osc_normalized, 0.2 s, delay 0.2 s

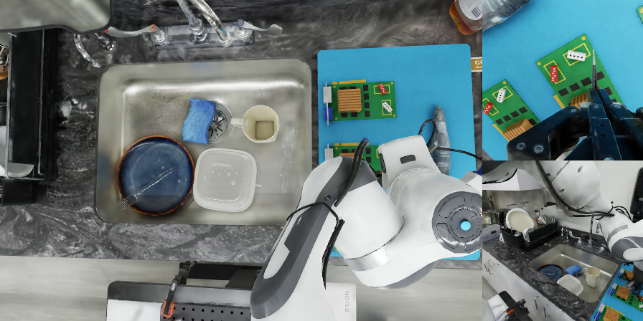R 476 -362 84, 19 3 -98, -85 51 -15, 4. Camera 444 -185 865, 8 13 -99, 2 -99 -13

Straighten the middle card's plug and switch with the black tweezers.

[0.043, -0.018, 0.021, 0.180, -0.091, -0.121, 1.00]
